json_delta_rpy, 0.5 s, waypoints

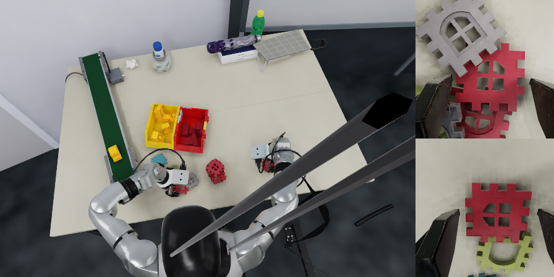R 319 -290 24, 0 15 -99, 99 -10 -2, 62. L 263 53 17, -8 -43 -90, -98 18 0, 63. Camera -29 -40 1004, 44 -3 -90, -9 -100 -1

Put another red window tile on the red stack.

{"right": {"position": {"x": -1.0, "y": -5.8, "z": -6.9}, "rotation": {"roll": -0.8, "pitch": -0.3, "yaw": -0.7}, "grip": 0.77}, "left": {"position": {"x": -0.2, "y": -0.2, "z": 0.1}}}
